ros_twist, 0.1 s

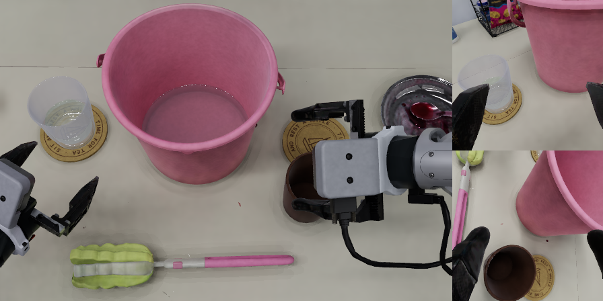R 309 -135 190, 27 72 -64, 88 9 46, 82. L 311 143 142, 87 -40 -29, -45 -89 -12, 83. Camera 82 -59 693, 42 2 -91, 4 -100 0

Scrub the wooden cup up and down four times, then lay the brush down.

right_twist: {linear: {x: -0.031, y: -0.035, z: -0.027}, angular: {x: 0.40, y: 0.07, z: -0.29}}
right_gripper: {position: 0.083}
left_twist: {linear: {x: -0.064, y: -0.055, z: 0.043}, angular: {x: 0.23, y: 0.26, z: -0.39}}
left_gripper: {position: 0.083}
